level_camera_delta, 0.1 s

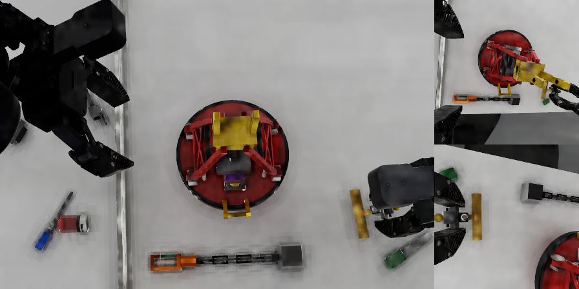R 246 1019 168, -33 94 -4, -13 -1 99, 30. L -118 859 238, 50 85 -18, 12 -28 -95, 91. Camera 1071, 0 97 25, 100 0 0

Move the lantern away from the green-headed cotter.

R490508506501500500470 L500500500500500500501
